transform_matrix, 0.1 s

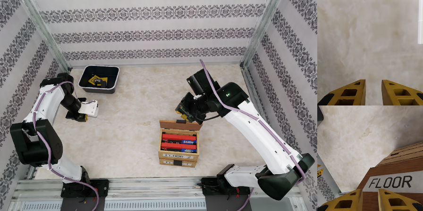R 209 -112 278, 29 45 -84, -46 -71 -54, 13. L 290 316 135, 5 -17 -98, -99 12 -7, 14. Camera -167 -41 893, 56 2 -83, -1 -100 -3
right matrix: 0.838 -0.461 0.292 0.209 -0.546 -0.707 0.450 -0.112 -0.001 -0.536 -0.844 0.278; gripper: 0.013
left matrix: -0.127 -0.991 0.047 0.290 -0.978 0.118 -0.171 0.316 0.163 -0.068 -0.984 0.135; gripper: 0.014

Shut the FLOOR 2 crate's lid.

right matrix: 0.808 -0.512 0.292 0.168 -0.589 -0.700 0.403 -0.114 -0.002 -0.498 -0.867 0.266; gripper: 0.012
left matrix: -0.105 -0.994 -0.028 0.279 -0.971 0.109 -0.212 0.308 0.213 0.005 -0.977 0.134; gripper: 0.013
